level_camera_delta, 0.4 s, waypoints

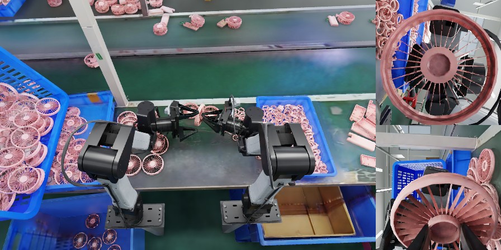R 52 674 444, -92 5 39, 7 100 5, 26. L 10 669 419, 99 6 13, 3 -98 18, 97. Camera 825, -2 86 52, 100 2 0

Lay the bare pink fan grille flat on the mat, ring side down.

R500500500500500500495 L509502518499499501501
